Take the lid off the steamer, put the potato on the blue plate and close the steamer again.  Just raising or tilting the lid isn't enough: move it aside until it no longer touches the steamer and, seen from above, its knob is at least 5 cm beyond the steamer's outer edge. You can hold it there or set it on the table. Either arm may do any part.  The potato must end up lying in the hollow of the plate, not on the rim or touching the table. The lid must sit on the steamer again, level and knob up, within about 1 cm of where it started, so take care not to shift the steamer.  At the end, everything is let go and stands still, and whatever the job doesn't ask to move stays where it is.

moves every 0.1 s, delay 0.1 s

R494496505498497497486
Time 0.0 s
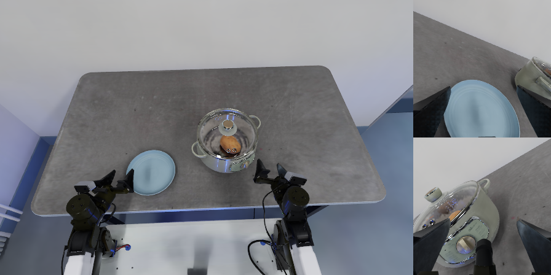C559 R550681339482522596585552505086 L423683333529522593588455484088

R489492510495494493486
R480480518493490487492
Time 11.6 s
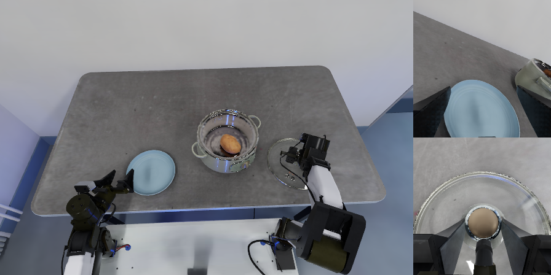C559 R587702352520581555594501465045 L423683333529522593588455484088

R505511514508500497490
R505500511507500497490
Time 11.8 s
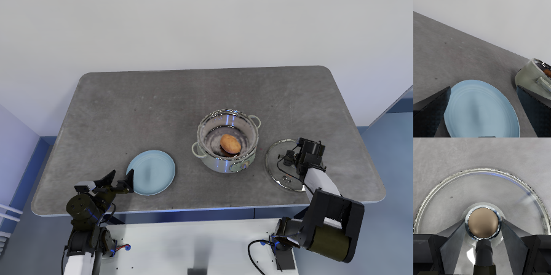C559 R587705354521578558594501465045 L423683333529522593588455484088

R503497507505500498490
R501497504
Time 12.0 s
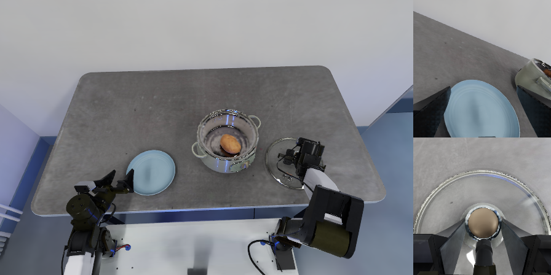C559 R588705355522577560594501465045 L423683333529522593588455484088

R501497503
R501497503
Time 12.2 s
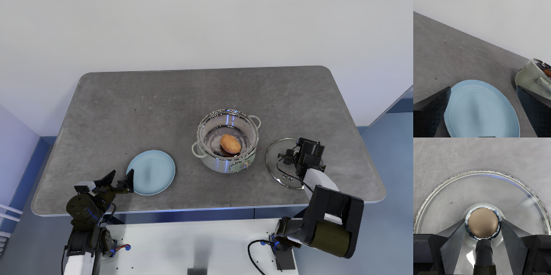C559 R588705355522577560594501465045 L423683333529522593588455484088

R501497503
R501497503
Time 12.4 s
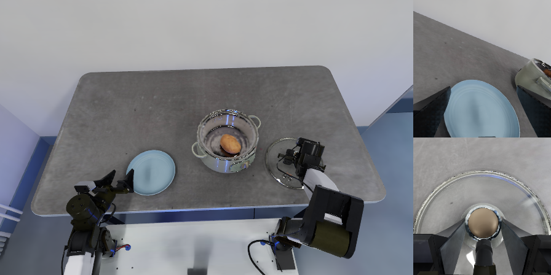C559 R588705355522577561594501465045 L423683333529522593588455484088

R501498502
R501498502
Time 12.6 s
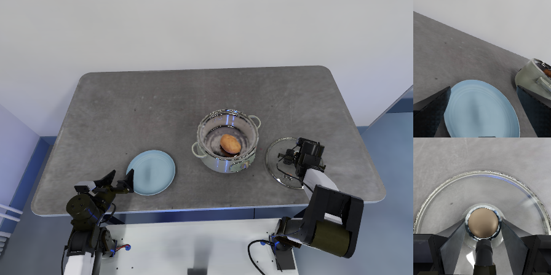C559 R588705355522576561594501465045 L423683333529522593588455484088

R501498502
R501499501
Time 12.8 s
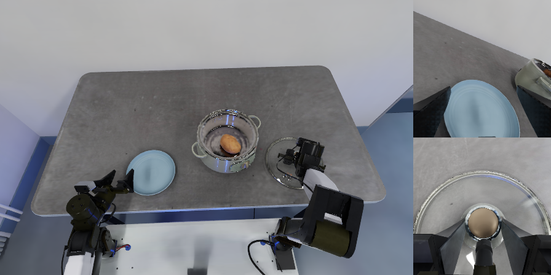C559 R588705355522576561594501465045 L423683333529522593588455484088

R500499501
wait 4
R501499501500500500540 L489499502500495500500
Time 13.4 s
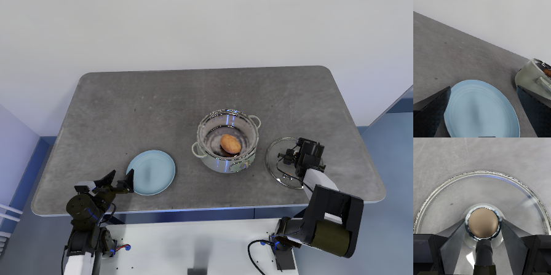C559 R588705355522576561594501465047 L422683333528522594588455484088

R501499500500500500540 L477498504500489500500
R500500500500500500535 L457495503500480500500
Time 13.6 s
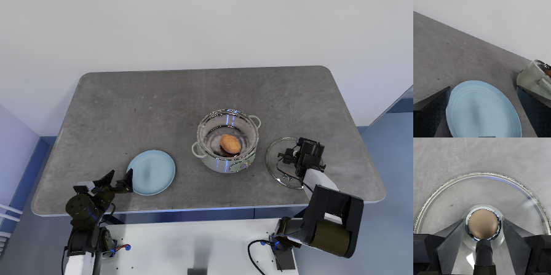C559 R589702358523573565594501465069 L419683333523522595589455489088

R497509493496499502515 L444492502500474500500
R496499490495500502500 L436489495501469500500
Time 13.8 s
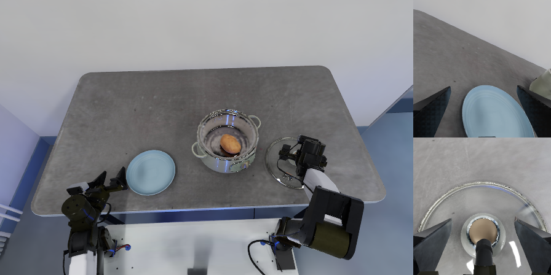C559 R589702357523573564594501465084 L408684333506524597589454506088

R495487490496500501500 L433484490502468501500
R491467492497498500500 L437484484502469501500
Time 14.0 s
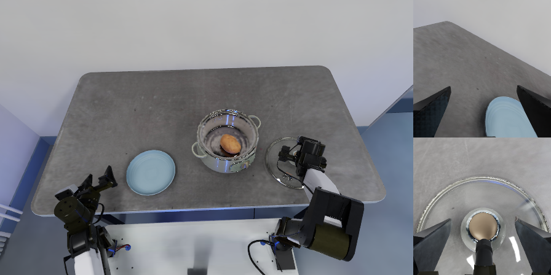C559 R588700356523574563594501465084 L395683331485524596585455525088

R486455493497497500500 L443484481502472501500
R474454496489488499500 L459485484502479501500
